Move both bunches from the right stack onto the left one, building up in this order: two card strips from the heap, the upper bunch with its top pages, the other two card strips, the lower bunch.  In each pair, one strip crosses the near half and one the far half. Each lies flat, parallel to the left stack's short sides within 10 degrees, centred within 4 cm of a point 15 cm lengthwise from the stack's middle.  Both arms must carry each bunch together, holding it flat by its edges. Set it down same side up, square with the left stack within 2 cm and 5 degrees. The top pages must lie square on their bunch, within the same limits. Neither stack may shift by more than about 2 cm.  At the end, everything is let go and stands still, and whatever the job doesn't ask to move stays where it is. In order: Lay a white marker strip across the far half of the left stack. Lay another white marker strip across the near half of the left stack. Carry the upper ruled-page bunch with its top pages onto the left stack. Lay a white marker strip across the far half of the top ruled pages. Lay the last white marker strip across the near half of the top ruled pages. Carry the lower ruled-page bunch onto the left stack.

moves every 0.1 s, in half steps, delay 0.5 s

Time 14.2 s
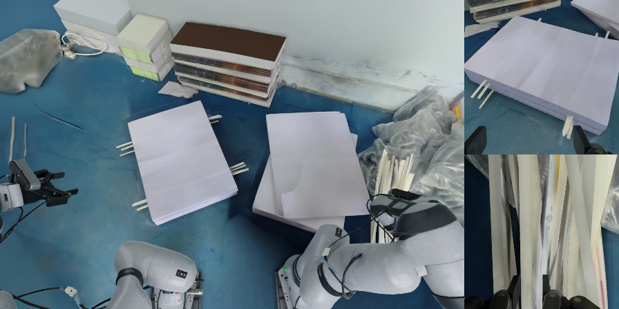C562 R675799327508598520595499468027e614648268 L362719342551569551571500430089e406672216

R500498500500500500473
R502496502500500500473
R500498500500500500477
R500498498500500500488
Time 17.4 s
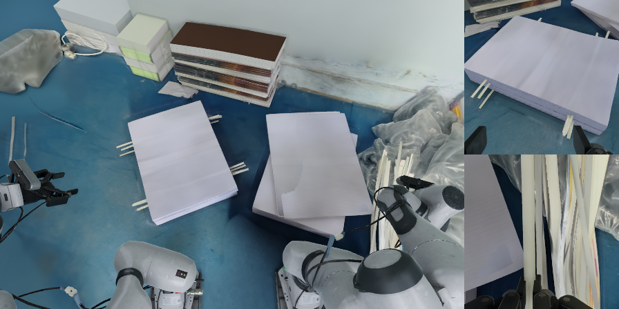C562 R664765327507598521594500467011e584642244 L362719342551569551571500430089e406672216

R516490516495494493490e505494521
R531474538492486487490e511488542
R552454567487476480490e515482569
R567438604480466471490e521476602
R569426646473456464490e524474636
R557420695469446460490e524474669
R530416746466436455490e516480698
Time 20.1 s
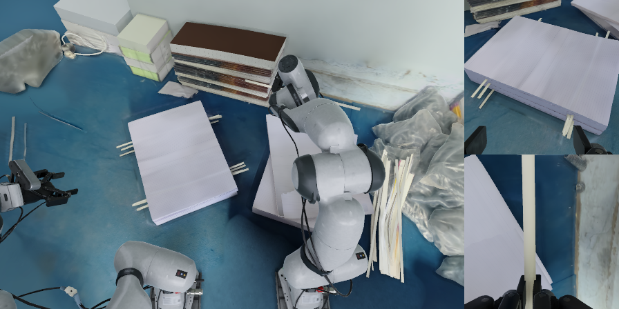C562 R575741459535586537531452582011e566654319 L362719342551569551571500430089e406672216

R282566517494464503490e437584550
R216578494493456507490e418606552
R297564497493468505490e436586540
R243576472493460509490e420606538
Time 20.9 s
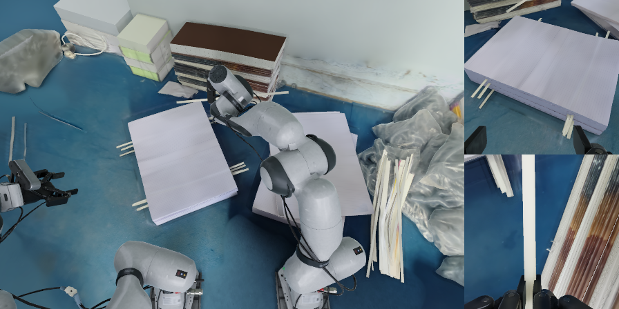C562 R504754464516588544496456590011e549670331 L362719342551569551571500430089e406672216

R292574428488468515490e424618508
R314570429490472513490e429612503
R353564440490478511490e439600500
R398554462493484507490e454582500
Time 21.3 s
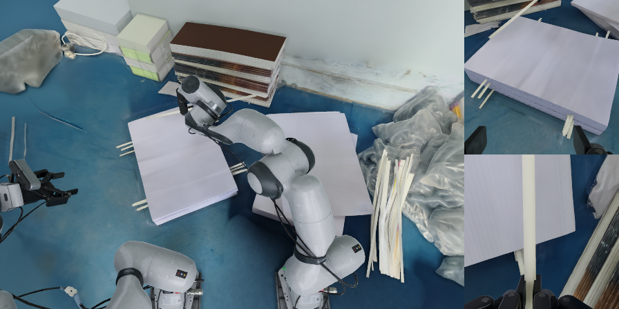C562 R468760455503590543481458589011e539680334 L362719342551569551571500430089e406672216

R442544482495490505490e469564502
R466536496496494503490
R478534497
R481532493
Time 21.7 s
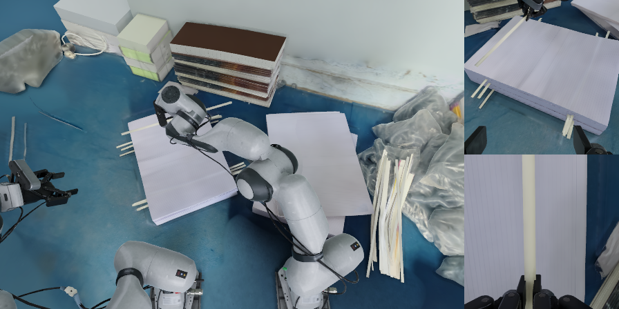C562 R440766444491592539471460587011e531690334 L362719342551569551571500430089e406672216

R479534489
R480534487
R481532489
R487522494
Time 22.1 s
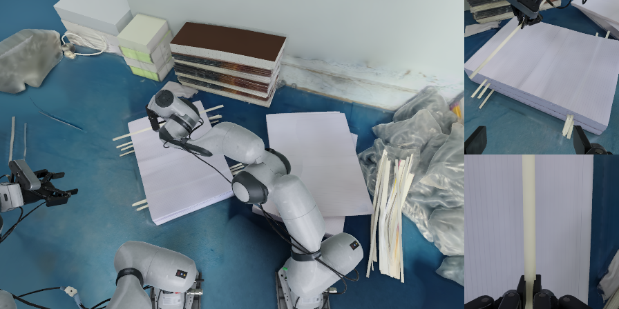C562 R433768442487592537469461587011e528696334 L362719342551569551571500430089e406672216

R490510497
R494500497
R496494497
R500492498
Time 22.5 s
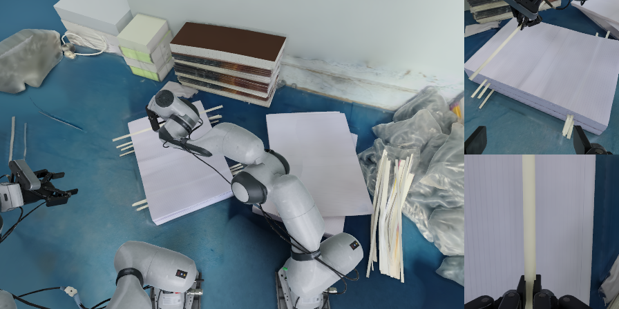C562 R432771441487592536468462587011e527698335 L362719342551569551571500430089e406672216

R502496498
R503498496
R503500496
R504500499
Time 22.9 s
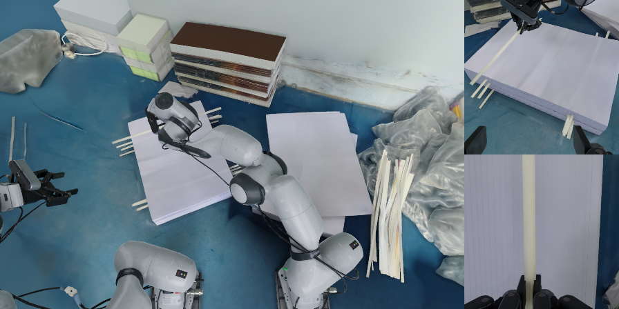C562 R430773441486592536467462586011e526700335 L362719342551569551571500430089e406672216

R504500499
R504500499
R504500499
R504500499
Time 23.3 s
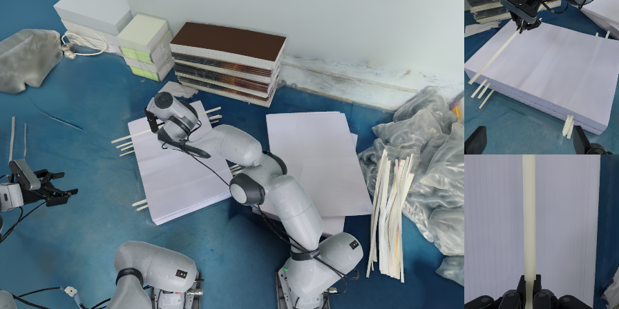C562 R430772441486592535468462587011e526700335 L362719342551569551571500430089e406672216

hold
hold
hold
hold
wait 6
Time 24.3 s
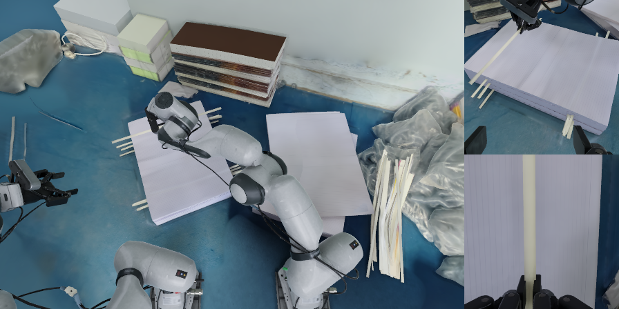C562 R430773441486593535467462587011e526700335 L362719342551569551571500430089e406672216

hold
hold
R498510502502500500490
R496518501504500501490
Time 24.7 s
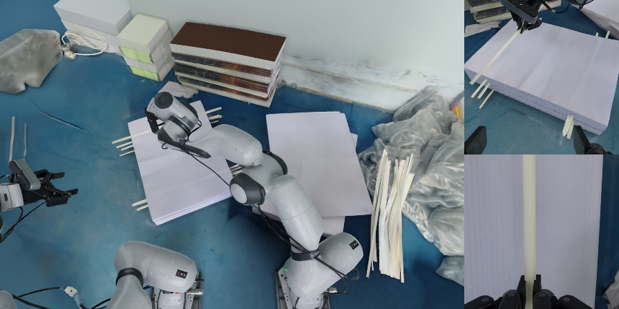C562 R431772440487593535467462587011e526699334 L362719342551569551571500430089e406672216

R494538501508500503490
R490554503510502503490
R492558501510502503490
R494552503510502501490
R491538505508502501490
R491526507506500501490
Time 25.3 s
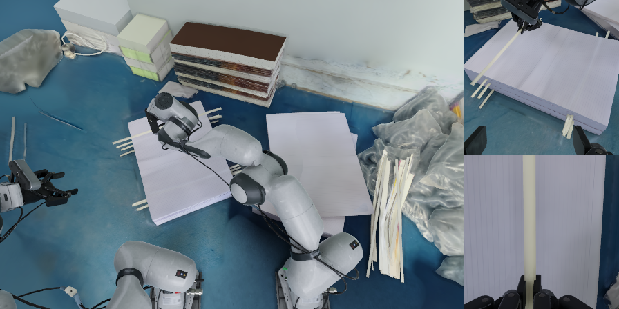C562 R431773440486593535467462586011e526699335 L362719342551569551571500430089e406672216

R489516509506500503490
R487512508506500503490
R487512508506500503523
R489512509506500501523
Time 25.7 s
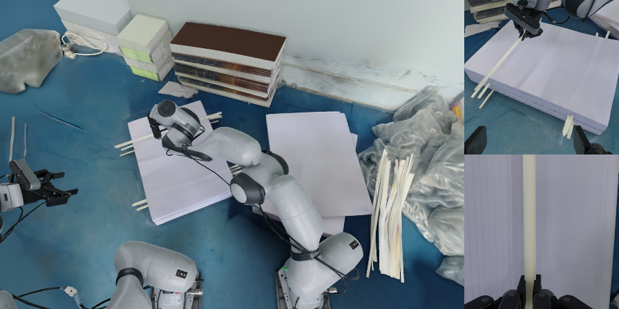C562 R431782439486592537467460586011e527700335 L362719342551569551571500430089e406672216

R489510511506502501522
R489506511506502503512
R489500509506500503500
R489494505506500501500
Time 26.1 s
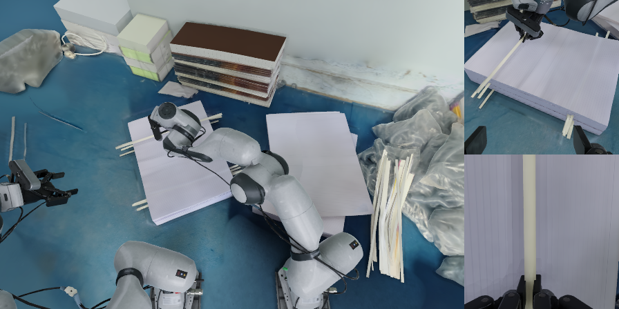C562 R431783439486592537467460586011e527700335 L362719342551569551571500430089e406672216

R492472499506500501500
R495448493506500501500
R495418489
R500396488
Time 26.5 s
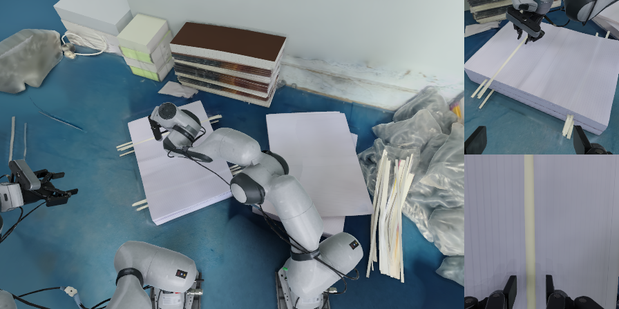C562 R431783439486592537468460586034e527700335 L362719342551569551571500430089e406672216

R502406486
R506426485
R506460485
R506486487
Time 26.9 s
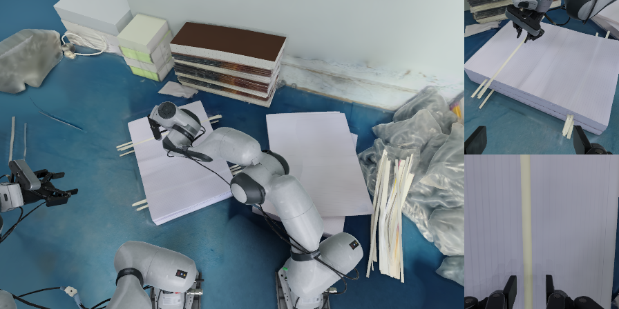C562 R430778439485591539468459585034e527697334 L362719342551569551571500430089e406672216

R504502488
R501508490
R499504492
R497500494
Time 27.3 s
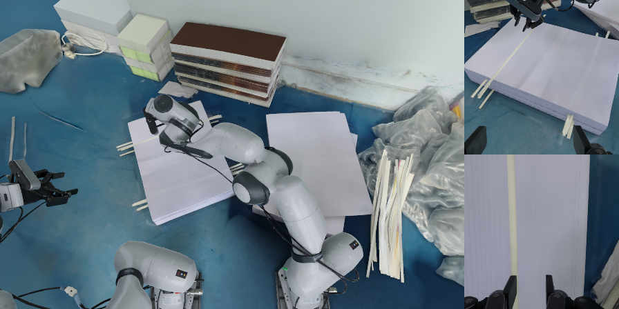C562 R430766439484590541468456584034e528690333 L362719342551569551571500430089e406672216

R497498496
hold
hold
R501500504
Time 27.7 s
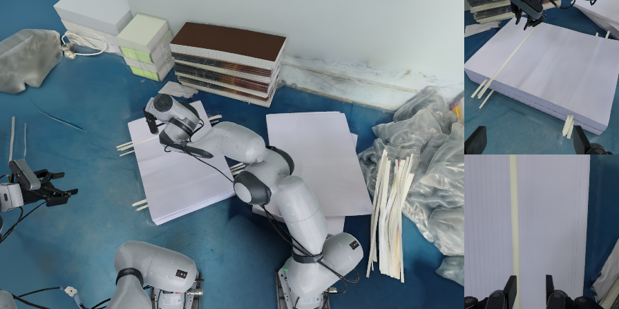C562 R431765438485590540467457584034e529689332 L362719342551569551571500430089e406672216

R501500504
R499500504
hold
hold
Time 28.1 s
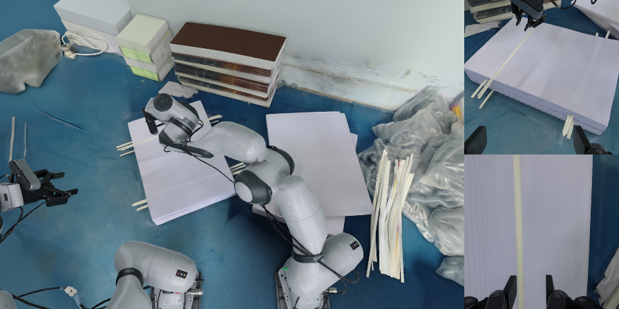C562 R430765437485591539468458585034e529688333 L362719342551569551571500430089e406672216

hold
R509500507500502500500e504500503
R541502524498508500500e515490506
R590502548496514499500e535478513
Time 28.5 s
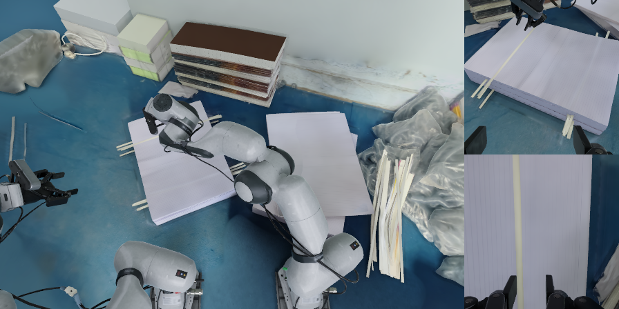C562 R431765437485591540468458585034e530688333 L362719342551569551571500430089e406672216

R654502573494524499500e560458516
R724502590490534499500e586436518
R790502593488544500500e612414511
R724498558490534501500e589424502
R762498545490540503500e600412489
R809500525489550507500e610400474
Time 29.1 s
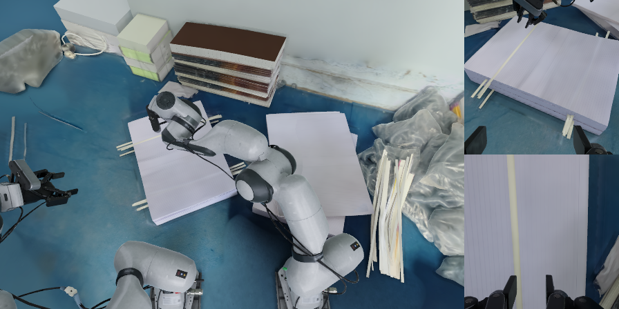C562 R439765443488591540472458587034e534687334 L362719342551569551571500430089e406672216

R741500508491540507500e585416471
R811498495491552509500e604406459
R711496480495536507500e570428461
R784496457493552509500e588416445
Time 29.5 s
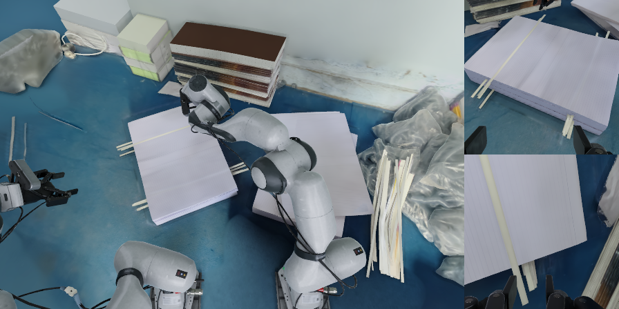C562 R479766459498593536491464593034e547680338 L362719342551569551571500430089e406672216

R700496456497538510500e559434451
R788496427494556511500e580420432
R706494437499542510500e556438443
R786494395498562514500e575424421
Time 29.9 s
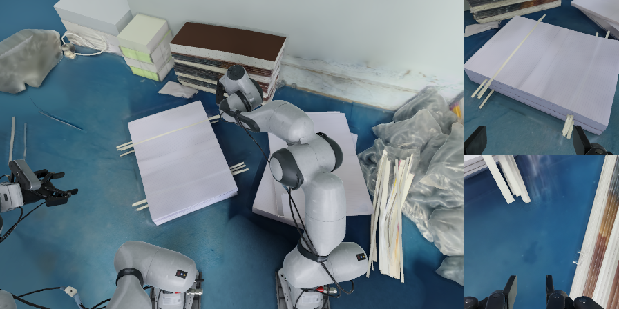C562 R518767463505595531512468594034e559672336 L362719342551569551571500430089e406672216

R699492414500546512500e551440434
R769492360502564516500e563430409
R684490391504546513500e540444427
R742492333504566517500e547436401
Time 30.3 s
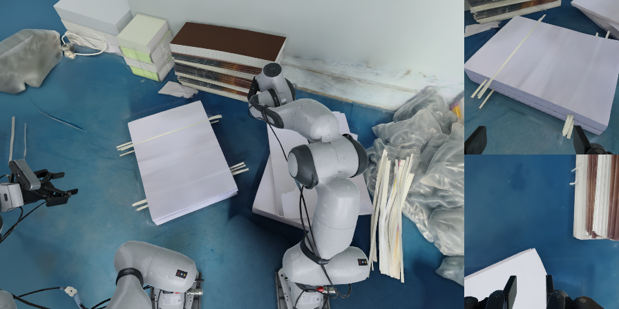C562 R562768457511596524538474589034e572663331 L362719342551569551571500430089e406672216

R662492372506548513500e529450421
R709494312508566515500e532444397
R728496258510582517500e529440377
R672494301510566515500e518450397
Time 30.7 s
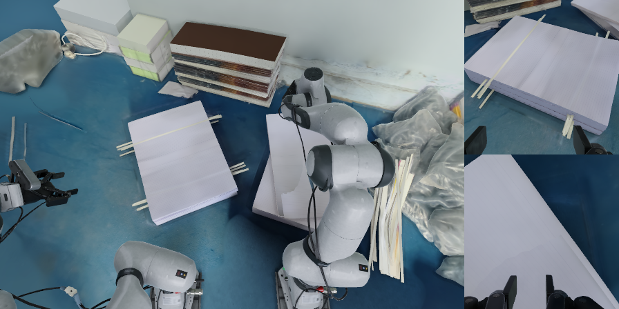C562 R601768442512598518563478575034e582656322 L362719342551569551571500430089e406672216

R671494264512574516500e510450382
R641498248516578516500e494452378
R590496310515560512500e486464405
R582498293515564510500e477466400
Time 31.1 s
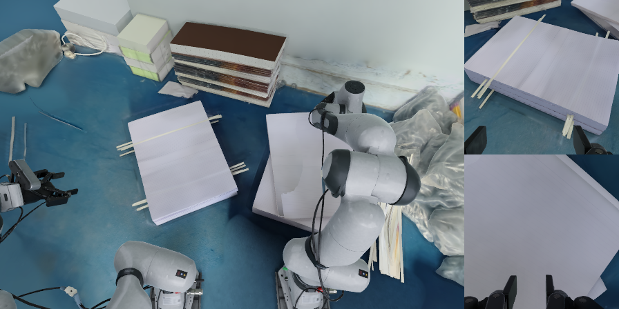C562 R629769422511598513581483555034e588650313 L362719342551569551571500430089e406672216

R559500296517566510500e469470401
R546504290519568511500e463472402
R534504303517564508500e460476408
R519500343516552504500e460482424
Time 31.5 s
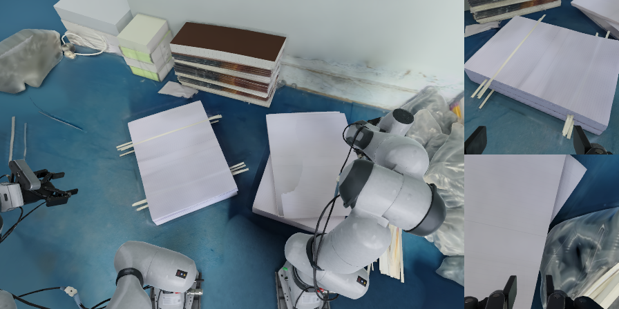C562 R658771386508599510597490520034e592644298 L362719342551569551571500430089e406672216

R505494402514536500500e465486443
R500488458512522498500e473492464
R499486490511512495500
R505486505511508495500
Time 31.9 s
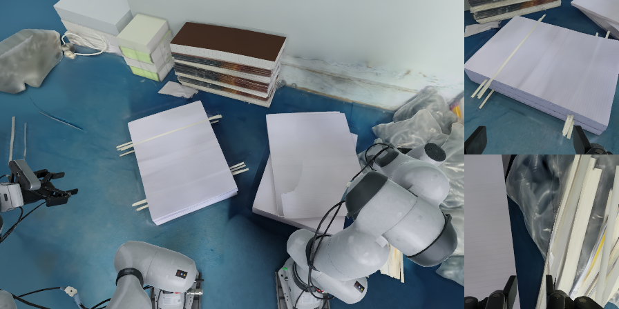C562 R669774350504599512599498483034e590640285 L362719342551569551571500430089e406672216

R509488507509506495500
R511488508509506495500
R511490508507504493500
R507490505507504495500
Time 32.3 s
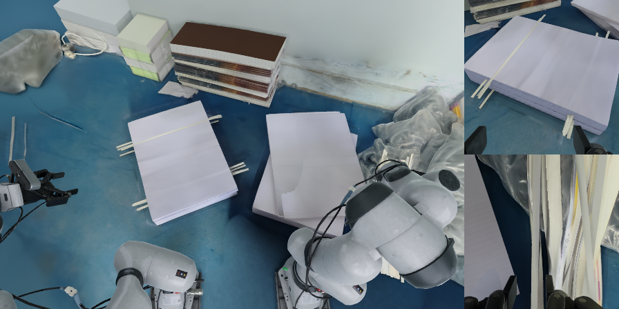C562 R669775337503599513595501470034e587639279 L362719342551569551571500430089e406672216

R504494503
R500496500
hold
hold
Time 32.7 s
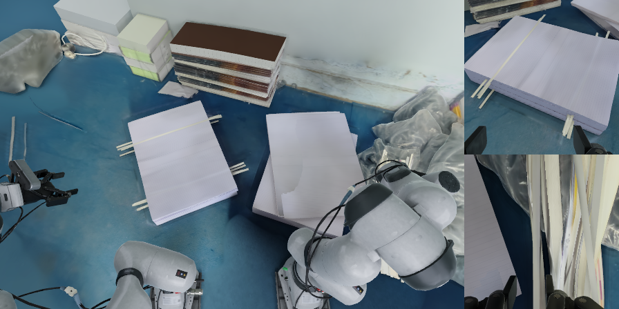C562 R670774337504599515595501468034e586639278 L362719342551569551571500430089e406672216

hold
hold
hold
R506514501
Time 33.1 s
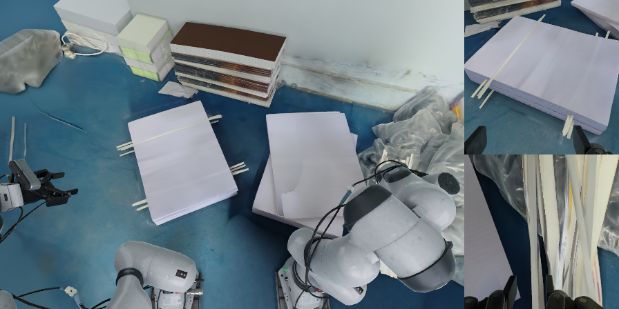C562 R670773338506598517594500466034e586638277 L362719342551569551571500430089e406672216

R508526503
R509556507
R512582514
R512582514
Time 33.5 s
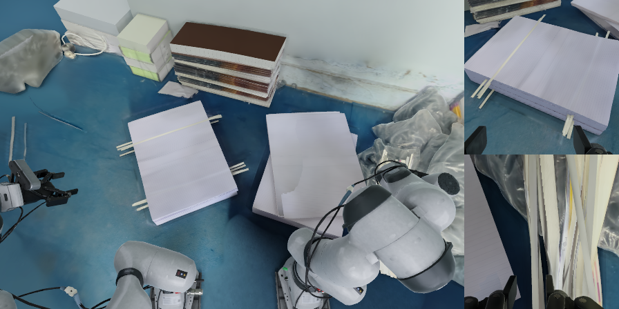C562 R670773338506598518594500467034e586638277 L362719342551569551571500430089e406672216

R512584518
R511578522
R513568524
R515560524
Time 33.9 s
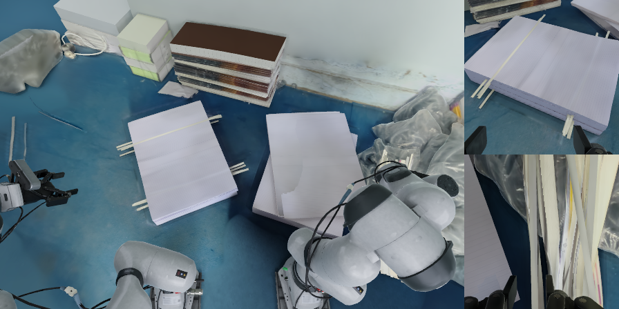C562 R670776338507598519594500467034e588639279 L362719342551569551571500430089e406672216

R515552524
R515542522
R513536520
R514532518
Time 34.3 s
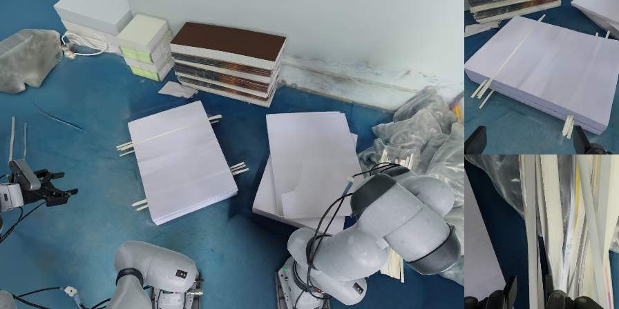C562 R670787338506598518594500467034e594641286 L362719342551569551571500430089e406672216

R514530518
R514530516
R512528516
R512528514
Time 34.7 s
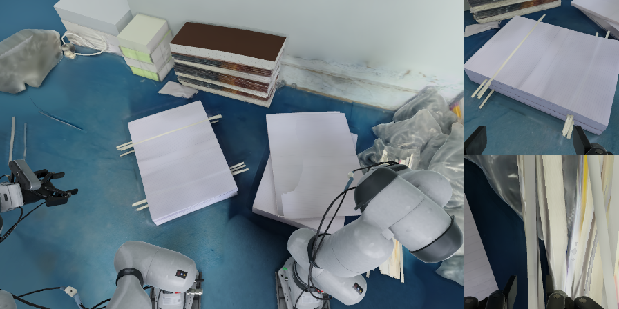C562 R670792339506598518594500467034e598643290 L362719342551569551571500430089e406672216

R513524512
R513520512
R513516510
R513514510
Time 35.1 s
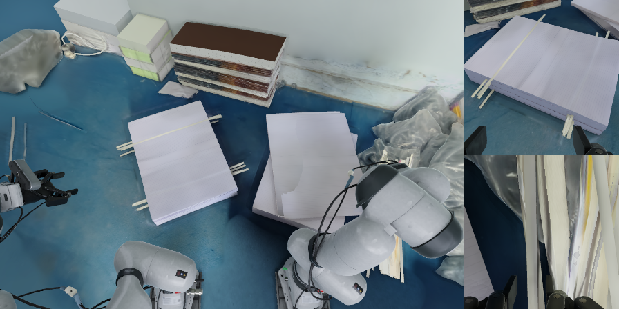C562 R670795340506598518594500467034e599644292 L362719342551569551571500430089e406672216

R513512510
R511512510
R509510507
R503506504
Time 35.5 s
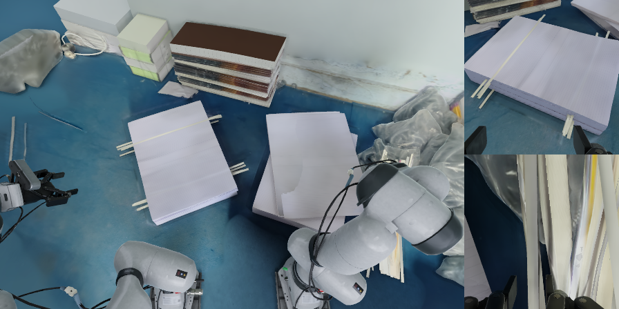C562 R670796341506598518594500467034e600645294 L362719342551569551571500430089e406672216

hold
hold
R498496500
R498496498
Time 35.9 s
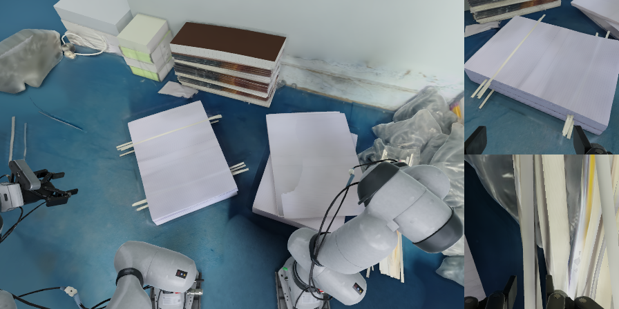C562 R671797341506598518594500467034e602646295 L362719342551569551571500430089e406672216

R498496498
R498496498
R498496500
R496496499
